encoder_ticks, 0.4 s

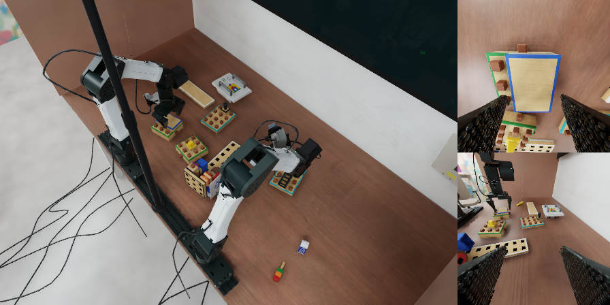R joints 0 115 70 -18 -75 -63, 401 -87 145, 12 96 -24, 99 -12 2, 83. L joints 10 90 51 -52 -1 -96, 240 292 62, 0 0 -100, 97 26 0, 83. Camera -168 -549 1070, 38 44 -81, 76 -65 0
2045,3354,2842,1838,1195,1327,83,2158,3073,2631,1459,2039,958,83

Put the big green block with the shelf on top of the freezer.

2045,3354,2842,1838,1195,1327,83,2158,3082,2616,1481,2038,964,83
